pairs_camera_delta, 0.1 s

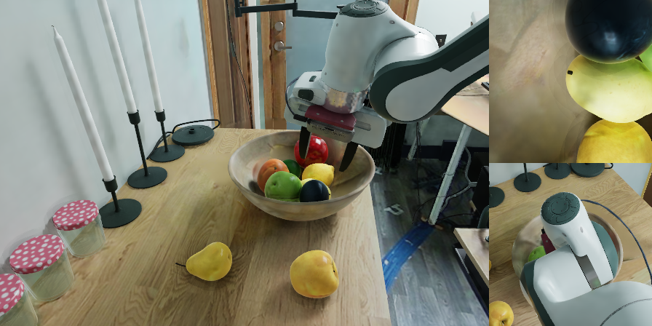R 177 -9 775, -2 69 72, -90 -32 28, 79. Camera 510, -7 -86 -51

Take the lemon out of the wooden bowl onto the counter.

position x=+1 y=+6 z=+6 rotation rx=-0.1 ry=-0.1 rz=+0.2 grip=+1
